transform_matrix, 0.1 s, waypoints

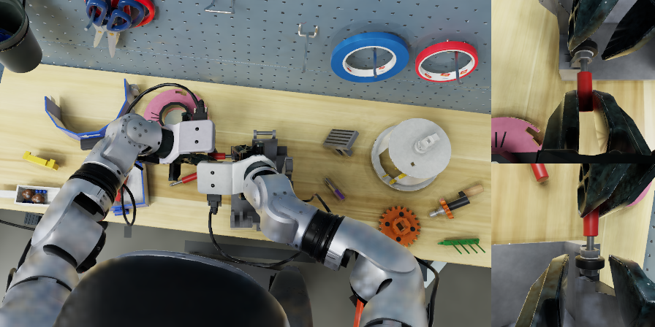R 285 21 68, 41 41 -82, 86 12 50, 31. L 288 66 61, 9 -66 -74, -99 -13 0, 11. Camera 105 -19 811, 23 3 -97, 14 -99 0
right matrix: -0.301 0.860 0.412 0.285 0.906 0.122 0.406 0.021 0.299 0.496 -0.816 0.068; gripper: 0.031
left matrix: 0.099 -0.991 0.088 0.288 -0.737 -0.132 -0.663 0.066 0.669 0.001 -0.743 0.061; gripper: 0.011

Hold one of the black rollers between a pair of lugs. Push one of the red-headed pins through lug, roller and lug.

right matrix: -0.296 0.859 0.418 0.271 0.910 0.119 0.398 0.019 0.292 0.498 -0.816 0.088
left matrix: 0.102 -0.991 0.083 0.287 -0.731 -0.131 -0.669 0.069 0.674 0.008 -0.738 0.061; gripper: 0.000
